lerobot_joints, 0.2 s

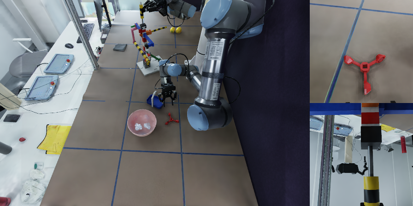R joints 24 -52 124 -61 54 -149, 496 -21 522, 85 47 -22, -48 88 0, 22. L joints -28 -98 -118 -62 -102 -163, 298 466 77, -13 55 -83, 97 23 0, 59. Camera 360 1117 1016, 3 -58 -82, -100 -4 -2
{"right_j1.pos": 24.3, "right_j2.pos": -51.6, "right_j3.pos": 123.9, "right_j4.pos": -60.9, "right_j5.pos": 54.3, "right_j6.pos": -148.5, "right_grip.pos": 25, "left_j1.pos": -27.6, "left_j2.pos": -97.8, "left_j3.pos": -118.1, "left_j4.pos": -61.7, "left_j5.pos": -102.0, "left_j6.pos": -163.5, "left_grip.pos": 67}

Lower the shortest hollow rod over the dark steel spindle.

{"right_j1.pos": 24.0, "right_j2.pos": -52.1, "right_j3.pos": 123.4, "right_j4.pos": -59.8, "right_j5.pos": 53.9, "right_j6.pos": -148.6, "right_grip.pos": 0, "left_j1.pos": -27.6, "left_j2.pos": -97.8, "left_j3.pos": -118.1, "left_j4.pos": -61.7, "left_j5.pos": -102.0, "left_j6.pos": -163.5, "left_grip.pos": 67}
